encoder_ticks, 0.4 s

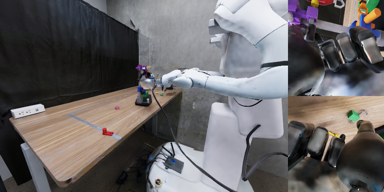R joints -91 -22 2 -134 -50 -38 23, 434 -283 60, 34 36 -87, -73 68 0, 37, tips -25 -138 245, -23 -187 246, -5 -143 145, 21 -137 143, 37 -147 131. L joints 95 15 5 -137 -40 13 15, 449 125 249, 62 -68 39, 63 13 -76, 14, tips -40 155 227, -40 181 227, -20 155 132, 0 156 130, 15 166 116. Camera 20 779 294, 52 -82 -26, -84 -54 0
1015,1800,2070,519,1480,1613,2305,37,-25,-138,245,-23,-187,246,-5,-143,145,21,-137,143,37,-147,131,3128,2213,2108,488,1587,2197,2220,14,-40,155,227,-40,181,227,-20,155,132,0,156,130,15,166,116

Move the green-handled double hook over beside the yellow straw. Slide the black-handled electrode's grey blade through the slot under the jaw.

1015,1800,2070,519,1480,1613,2305,36,-25,-138,245,-23,-187,246,-5,-142,145,21,-138,143,37,-147,131,3126,2213,2114,488,1589,2197,2221,0,-40,154,227,-40,181,227,-20,155,132,0,156,130,15,166,116
